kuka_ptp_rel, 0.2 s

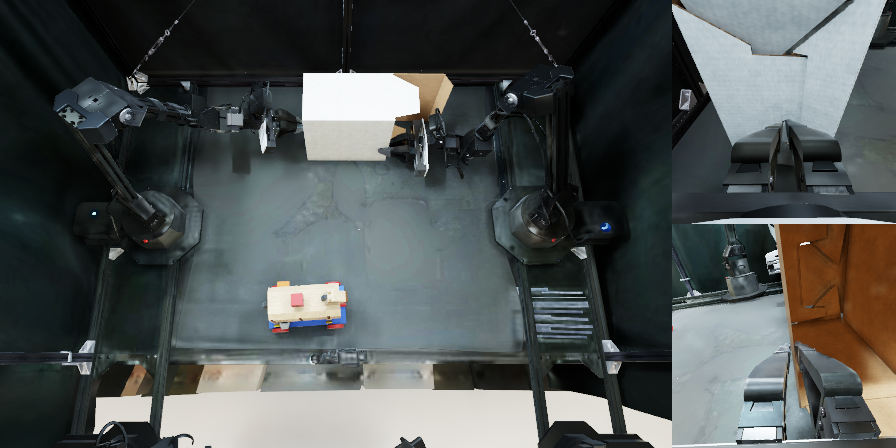R joints -51 33 50 -49 -88 12, 187 -90 68, 1 100 3, 99 0 -11, 3. L joints 54 10 50 59 -53 -28, 239 114 93, 13 -94 -32, -99 -14 0, 0. Camera -315 26 1022, 30 0 -95, 0 -100 0

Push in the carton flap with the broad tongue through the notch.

R: PTP_REL {A1 -0.05, A2 0.02, A3 -0.12, A4 -0.33, A5 0.03, A6 0.10}
R: GRIP(0.0)
L: PTP_REL {A1 4.32, A2 -4.77, A3 2.49, A4 6.05, A5 -1.11, A6 -3.81}
